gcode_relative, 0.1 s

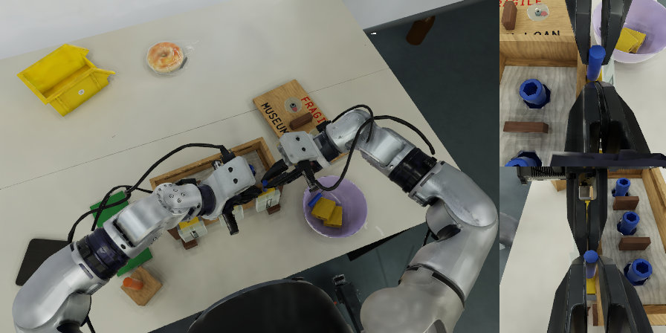R 277 -98 149, -4 86 -52, 100 5 1, 9. L 274 -72 128, 5 -82 -57, -100 -6 0, 0. Camera 82 8 688, 40 -14 -91, -34 -94 0

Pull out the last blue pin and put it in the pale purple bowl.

T1 G91 G1 X0.3 Y-0.1 Z3.4 A0.0 B0.0 C0.0 S0.0
T2 G91 G1 X-0.5 Y-0.2 Z-0.3 A-0.1 B-0.2 C-0.3 S0.0
